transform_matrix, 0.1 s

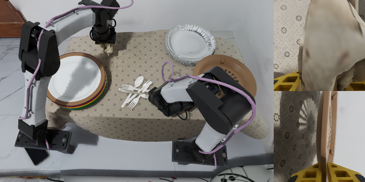R 222 -307 81, 54 -79 -29, 17 -24 96, 6. L 450 116 68, 24 2 -97, 8 -100 0, 32. Camera -113 -76 784, 42 4 -91, 9 -100 0
right matrix: 0.826 0.166 0.539 0.222 0.564 -0.236 -0.792 -0.307 -0.004 0.957 -0.289 0.081; gripper: 0.006
left matrix: 0.968 0.082 0.239 0.450 0.079 -0.997 0.023 0.116 0.240 -0.003 -0.971 0.068; gripper: 0.032

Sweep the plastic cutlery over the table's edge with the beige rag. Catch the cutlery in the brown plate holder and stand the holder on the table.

right gripper: 0.000
left matrix: 0.968 0.080 0.236 0.451 0.077 -0.997 0.024 0.115 0.237 -0.005 -0.971 0.065; gripper: 0.000
